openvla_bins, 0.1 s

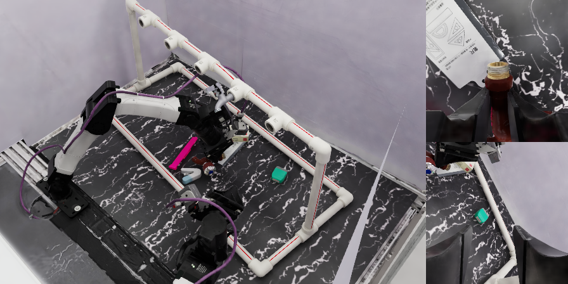R 34 131 1118, 1 -73 68, 63 -52 -57, 46. L 11 48 1433, 45 48 75, 31 71 -64, 20. Camera 1155, -1 -67 -75

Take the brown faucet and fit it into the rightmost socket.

118 124 133 125 136 123 126 123 129 124 126 120 122 0
